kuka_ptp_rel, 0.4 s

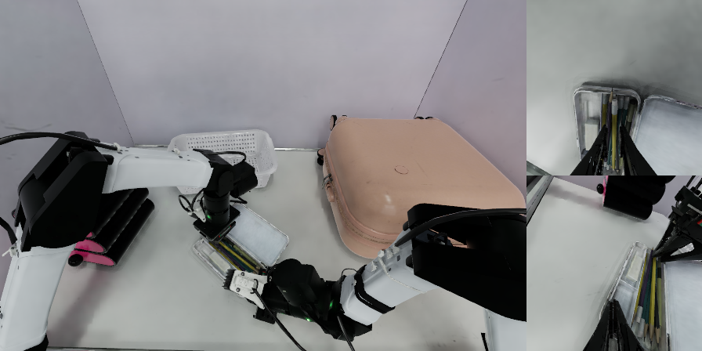R joints 71 121 45 47 5 -18, 171 52 26, 37 80 -47, 92 -24 31, 0. L joints -45 127 96 -62 -5 -99, 298 125 38, 3 9 -100, 81 -58 -3, 14. Camera -88 6 601, 75 0 -66, 2 -100 2

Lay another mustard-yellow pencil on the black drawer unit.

L: PTP_REL {A1 0.07, A2 0.19, A3 -0.24, A4 0.50, A5 0.00, A6 0.07}
L: GRIP(12.9)
